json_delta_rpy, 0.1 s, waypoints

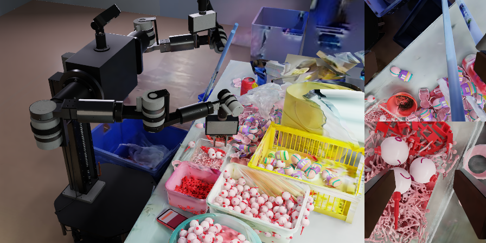R 551 25 101, -6 17 -98, 94 35 0, 44. L 306 495 360, 2 1 -100, 66 75 2, 74. Camera 921 -1469 1271, -29 77 -56, 94 35 0

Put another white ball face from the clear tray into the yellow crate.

{"right": {"position": {"x": -27.1, "y": 0.8, "z": -9.4}, "rotation": {"roll": 0.4, "pitch": 2.7, "yaw": 10.8}, "grip": 0.59}}
